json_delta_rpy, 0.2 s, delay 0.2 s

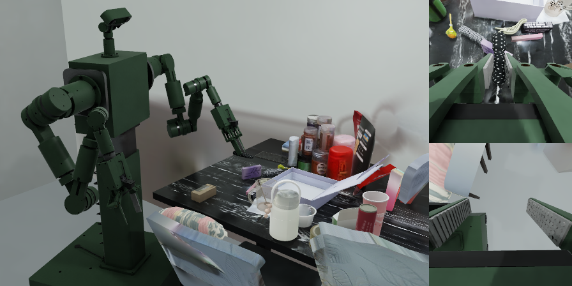R 320 -441 101, 31 -1 -95, -2 -100 0, 85. L 479 237 115, 54 -20 -82, -27 -96 5, 18. Camera 1033 -1614 854, -32 88 -34, 94 34 0

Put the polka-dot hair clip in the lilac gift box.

{"left": {"position": {"x": 36.2, "y": -13.1, "z": -2.3}, "rotation": {"roll": 2.2, "pitch": -0.8, "yaw": -1.9}, "grip": 0.14}}
